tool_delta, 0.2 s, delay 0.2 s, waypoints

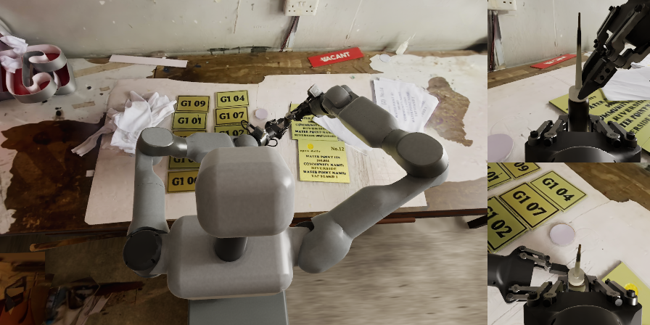R 206 1004 747, -39 83 40, 63 -7 77, 27. L 203 1053 752, 66 29 69, 72 0 -69, 29. Camera 1092, 1 89 46, 100 -1 0

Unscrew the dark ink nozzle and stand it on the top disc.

R500500500520499472483 L500500500500500501485
